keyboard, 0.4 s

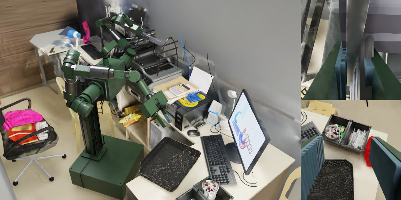R 81 854 1045, 55 74 -40, -58 -1 -81, 43. L -89 829 2157, 43 81 41, 68 2 -74, 10. Camera 1341, 0 56 83, 100 0 0

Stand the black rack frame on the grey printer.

L> f7 x10
